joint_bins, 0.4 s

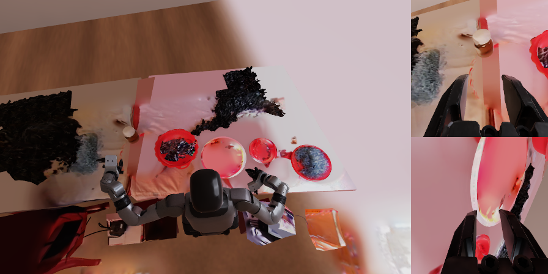R joints 17 -43 -34 2 -43 -72 34, 185 -233 79, 57 52 -63, 45 45 77, 25. L joints 18 75 66 4 -32 50 -53, 237 429 254, 86 5 -51, -7 -97 -21, 36. Camera -194 7 1223, 47 -2 -88, -7 -100 -2

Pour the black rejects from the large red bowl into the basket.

done
